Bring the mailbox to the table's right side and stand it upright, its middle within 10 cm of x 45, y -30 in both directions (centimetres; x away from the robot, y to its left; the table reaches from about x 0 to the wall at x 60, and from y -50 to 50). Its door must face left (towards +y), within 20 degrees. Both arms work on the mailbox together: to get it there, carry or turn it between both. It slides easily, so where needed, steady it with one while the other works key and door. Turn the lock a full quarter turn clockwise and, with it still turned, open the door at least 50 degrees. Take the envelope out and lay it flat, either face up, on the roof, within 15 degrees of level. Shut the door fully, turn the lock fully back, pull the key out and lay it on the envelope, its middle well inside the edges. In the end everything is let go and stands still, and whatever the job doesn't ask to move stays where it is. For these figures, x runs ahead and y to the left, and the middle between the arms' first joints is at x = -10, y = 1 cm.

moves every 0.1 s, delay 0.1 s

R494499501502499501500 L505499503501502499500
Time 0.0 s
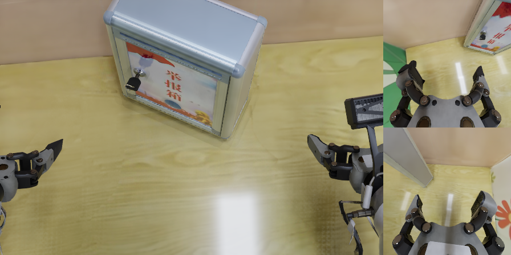C572 R555705320484555582598502519121e572702197 L438702316510559580599500488121e431697193

R489498502504498501500 L510499506501505498500
R477499503507495503500 L521497513502510497500
R468498504510493504500 L528495519504513496500
R477501501506495503500 L518496514503508497500
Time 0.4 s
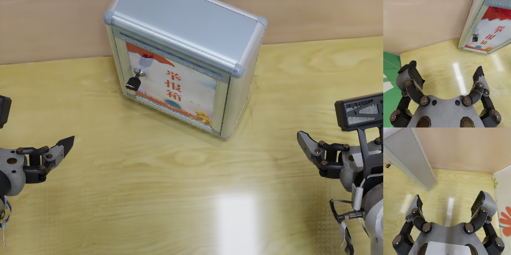C572 R549702322478547585597502523121e571702195 L444701319520557580597497478121e430698196

R477501501506495503500 L518498513502508497500
R470497505510494504500 L526496517503512496500
R472500503508495503500 L522496516503510496500
R471500502508495503500 L522496516503510496500
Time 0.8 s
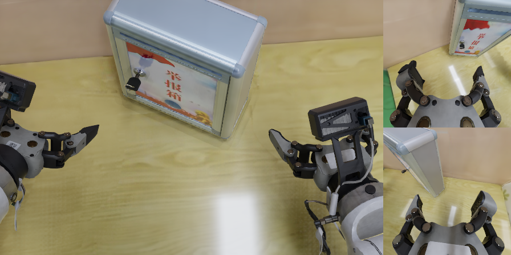C572 R540701324471536588595503530121e570702193 L452700324533553578594493465121e429697201

R467497504511493504500 L528496518504513496500
R471500503508494504500 L523496516503511497500
R472500503508494503500 L521497515502510497500
R470496505510494503500 L522496515503510496500
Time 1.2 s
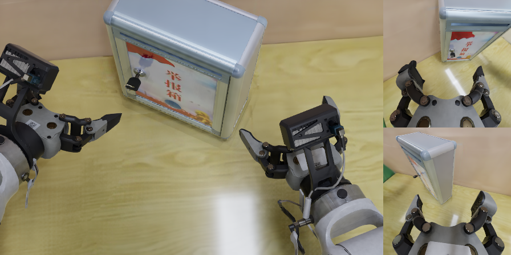C572 R528700325462522590592503539121e568702192 L463698331549547573586490449121e429696210

R472498504509494503500 L519497514503509497500
R477499503507495503500 L512498509501506498500
R481499503506496502500 L507498506501503499500
R484498503505497502500 L505499504501502499500
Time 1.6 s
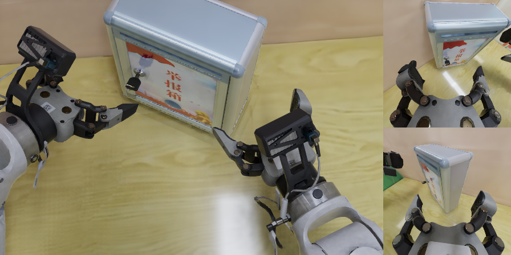C572 R518698327454509588589501546121e567702194 L470697335559543569579488440121e428695216

R487498502504498502500 L505500503
R489498501503498501500 L504499502500502499500
R491499501503498501500 L504499502
R492498502503498501500 L502499501
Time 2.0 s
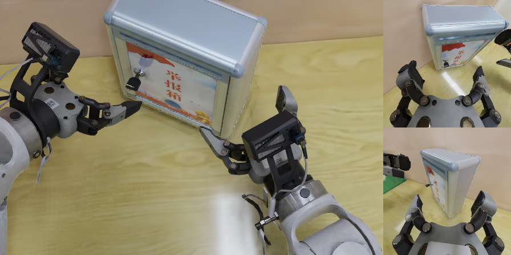C572 R514698328452504588588500548121e566702196 L471697336560542568578488438121e428695217

R492499501
R491498501502499501500
R492498501503498501500
R495500501
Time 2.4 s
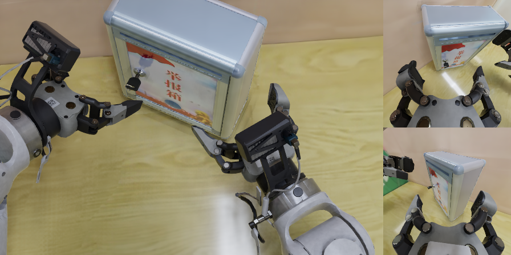C572 R510697328450500586586500550121e566702197 L471697336561542568578487438121e428695218

hold
hold
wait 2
R499500509 L506500509
R499500518 L512500519
